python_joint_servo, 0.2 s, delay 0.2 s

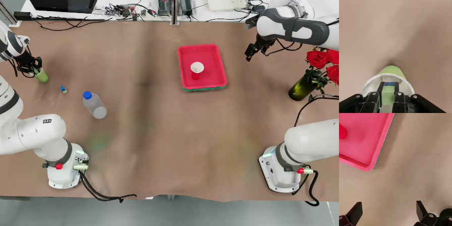R joints 5 -13 11 -134 2 120 -15, 445 -394 263, -2 -2 -100, 51 -86 1, 88. L joints 16 19 12 -126 -7 144 0, 481 806 68, 0 0 -100, 57 -82 0, 19. Camera -239 5 1034, 43 2 -90, 2 -100 -1
right.servo_j([0.091, -0.219, 0.192, -2.339, 0.038, 2.100, -0.270])
right.gripper.move(0.088)
left.servo_j([0.283, 0.332, 0.209, -2.199, -0.125, 2.517, -0.005])
left.gripper.move(0.019)

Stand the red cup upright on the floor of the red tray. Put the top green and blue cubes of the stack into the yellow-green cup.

right.servo_j([0.092, -0.243, 0.182, -2.374, 0.058, 2.134, -0.299])
right.gripper.move(0.087)
left.servo_j([0.283, 0.322, 0.209, -2.205, -0.124, 2.516, -0.006])
left.gripper.move(0.000)
